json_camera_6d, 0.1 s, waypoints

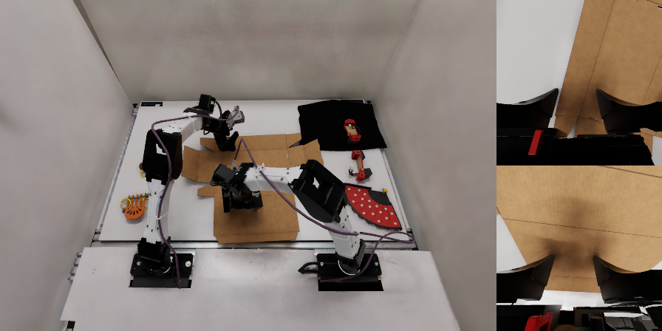R -21 160 1001, -2 33 94, 99 -12 7, 80. L -73 -113 1148, 69 17 71, 31 81 -50, 86. Camera 946, -2 -54 -84
{"right": {"position": [-0.021, 0.160, 1.001], "rotation": [-0.139, -0.935, 0.326, 0.990, -0.125, 0.065], "gripper": 0.080}, "left": {"position": [-0.073, -0.113, 1.148], "rotation": [0.659, -0.562, -0.501, 0.311, 0.809, -0.499], "gripper": 0.086}}

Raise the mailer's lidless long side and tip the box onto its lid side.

{"right": {"position": [-0.026, 0.164, 1.012], "rotation": [-0.141, -0.933, 0.332, 0.990, -0.129, 0.059], "gripper": 0.080}, "left": {"position": [-0.072, -0.106, 1.166], "rotation": [0.664, -0.567, -0.487, 0.310, 0.802, -0.510], "gripper": 0.086}}
